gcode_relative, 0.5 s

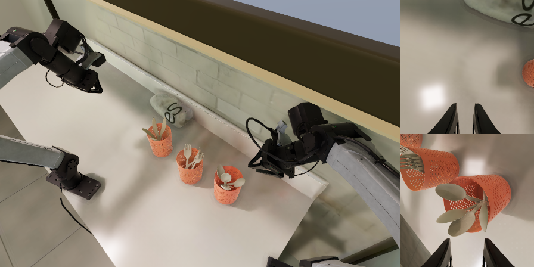R 197 -183 199, 2 60 -80, 17 -79 -59, 27. L 239 389 267, 49 -2 -87, -5 -100 0, 15. Camera -171 -170 713, 61 26 -75, 39 -92 0

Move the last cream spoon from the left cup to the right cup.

T1 G91 G1 X30.4 Y-86.4 Z31.1 A-17.7 B-18.2 C4.3 S87.3
T2 G91 G1 X0.0 Y0.0 Z0.0 A0.0 B0.0 C0.0 S15.5
